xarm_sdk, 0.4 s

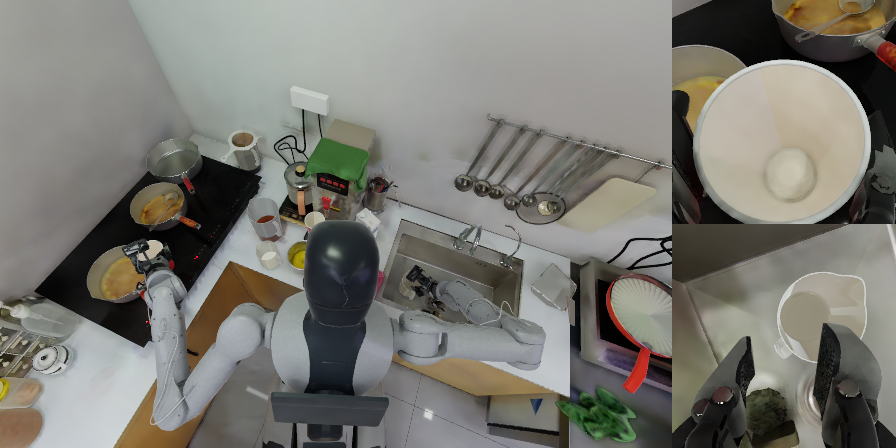R 305 -368 -4, 43 41 -80, 77 -63 9, 40. L 278 664 294, 71 61 -34, 63 -77 -8, 94. Camera -168 8 1314, 50 -1 -86, 3 -100 3
right.set_servo_cartesian([304.9, -367.8, -3.6, 173.4, -36.3, 54.6])
right.set_gripper_position(279)
left.set_servo_cartesian([278.3, 664.2, 293.9, -166.4, -69.5, 26.2])
left.set_gripper_position(664)

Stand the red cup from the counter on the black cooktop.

right.set_gripper_position(286)
left.set_servo_cartesian([309.0, 660.4, 252.1, -166.9, -69.1, 18.7])
left.set_gripper_position(646)
